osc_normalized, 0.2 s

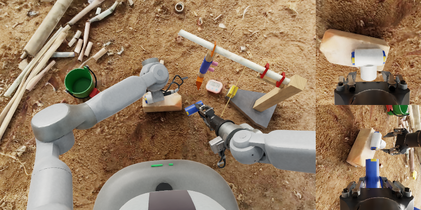R 405 -134 236, 59 36 -72, 60 40 69, 33. L 521 45 121, 17 4 -98, -25 97 0, 60. Camera 148 25 1255, 26 0 -97, -2 -100 0

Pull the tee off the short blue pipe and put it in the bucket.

[0.000, 0.000, 0.000, 0.000, 0.000, 0.000, 1.00, 0.008, -0.001, -0.034, 0.001, -0.002, 0.003, -0.24]
